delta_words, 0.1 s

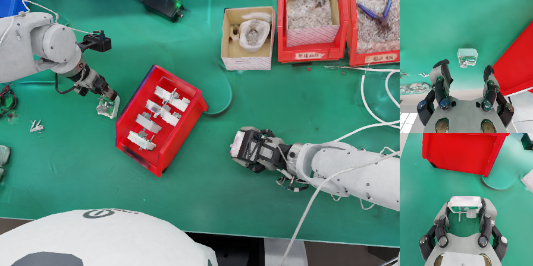R -89 817 153, -87 38 31, 34 0 94, 71. L -466 769 311, -4 99 -12, 93 -1 -36, 75. Camera 850, -22 95 22, 97 23 0

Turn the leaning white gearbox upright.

R right 0 close 36 L right 1 down 1 near 1 tipaway 0 open 1
